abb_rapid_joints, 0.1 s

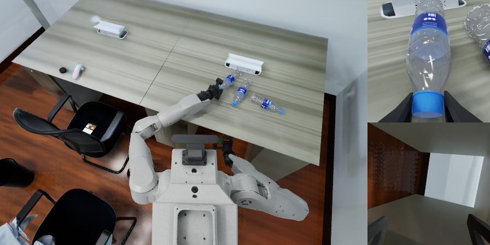R joints 18 -56 30 125 45 -45 5, 439 -247 -183, 92 0 -39, 39 1 92, 89. L joints 62 18 -70 -87 74 33 -26, 718 -190 37, 68 -58 -45, -64 -77 1, 35. Camera -151 24 1142, 47 3 -88, 3 -100 -2
T_ROB_R: MoveAbsJ [17.9,-55.6,29.8,125.3,45.2,-45.3,4.8], vmax, fine, tool0;
T_ROB_R: g_MoveTo 89.4;
T_ROB_L: MoveAbsJ [61.9,17.8,-69.5,-86.7,73.8,33.1,-25.9], vmax, fine, tool0;
T_ROB_L: g_MoveTo 34.6;

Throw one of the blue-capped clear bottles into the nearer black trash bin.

T_ROB_L: MoveAbsJ [62.8,21.0,-67.3,-92.1,76.1,35.9,-26.2], vmax, fine, tool0;
T_ROB_L: g_MoveTo 0.0;
